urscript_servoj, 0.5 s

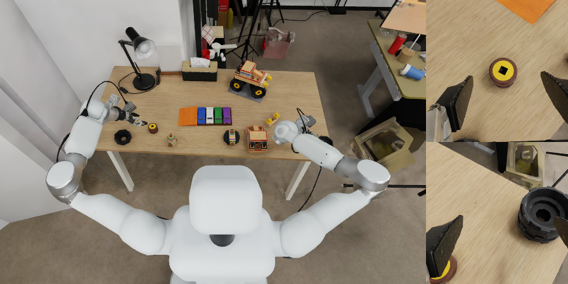R joints 33 32 -76 99 128 14 87, 591 -465 137, 44 -64 -62, -83 -56 0, 90. L joints -36 -27 73 -61 -56 28 56, 644 417 137, 44 -41 -80, -69 -73 0, 67. Camera -171 20 1177, 55 2 -84, 2 -100 -1
servoj([0.5767, 0.5521, -1.3206, 1.7274, 2.2310, 0.2490, 1.5165]) # right
rq_move(26) # right
servoj([-0.6221, -0.4710, 1.2784, -1.0686, -0.9806, 0.4914, 0.9756]) # left
rq_move(85) # left

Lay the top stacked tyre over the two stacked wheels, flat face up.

servoj([0.5567, 0.4108, -1.4340, 1.8038, 2.1672, 0.3401, 1.4430]) # right
rq_move(1) # right
rq_move(83) # left
